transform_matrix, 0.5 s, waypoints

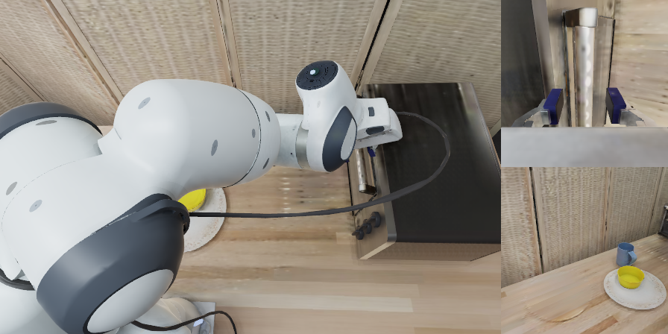R 373 -443 230, 0 -42 -91, 0 91 -42, 48. Camera -1 -250 919, 44 7 -89, 3 -100 -6
matrix: -1.000 0.001 0.000 0.373 0.001 0.907 -0.422 -0.443 0.000 -0.422 -0.907 0.230; gripper: 0.048

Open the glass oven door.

matrix: -1.000 0.000 -0.002 0.373 0.001 0.906 -0.422 -0.442 0.002 -0.422 -0.906 0.213
